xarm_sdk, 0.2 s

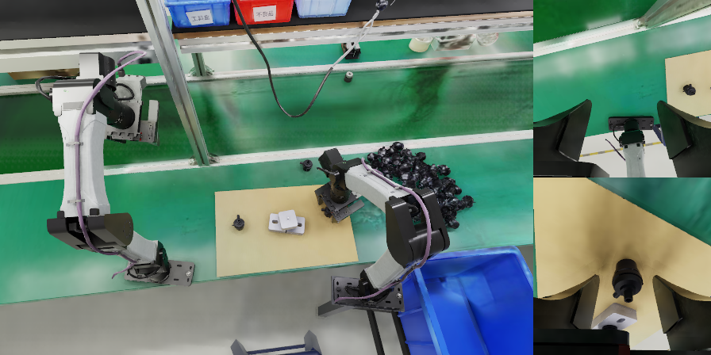R 242 -191 28, 7 -15 -99, -82 -58 3, 71. L 274 351 300, 44 -3 -90, -1 -100 3, 87. Camera -149 -7 947, 47 3 -88, 10 -100 2
right.set_servo_cartesian([242.1, -191.1, 27.6, 178.1, -9.5, -54.5])
right.set_gripper_position(689)
left.set_servo_cartesian([274.3, 351.1, 299.8, 178.1, -26.0, 0.5])
left.set_gripper_position(850)

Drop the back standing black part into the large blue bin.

right.set_servo_cartesian([244.5, -195.3, 19.9, 178.9, -9.6, -54.6])
right.set_gripper_position(296)
